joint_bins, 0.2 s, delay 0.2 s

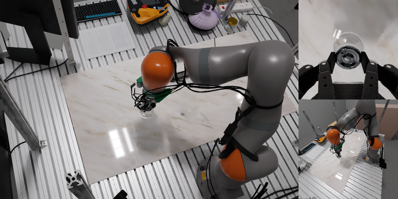R joints -11 37 55 -103 -37 59 -144, 426 237 98, 1 0 -100, -40 91 -1, 52. Camera -64 549 1348, 38 -24 -90, -33 -94 11

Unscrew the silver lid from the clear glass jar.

128 129 127 127 127 127 129 35
